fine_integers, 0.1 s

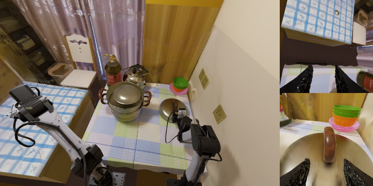R 479 -217 94, 98 10 -17, 11 -99 4, 55. L 176 535 372, 33 58 -75, 89 7 45, 37. Camera -99 53 870, 69 4 -72, 9 -100 3
47904,-21708,9359,-23737,-1690,-19982,5492,17598,53451,37230,-17702,-22220,-10671,3698

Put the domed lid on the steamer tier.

50383,-21880,10771,-22950,-1233,-20457,5502,17600,53456,37223,-17704,-22216,-10664,3754
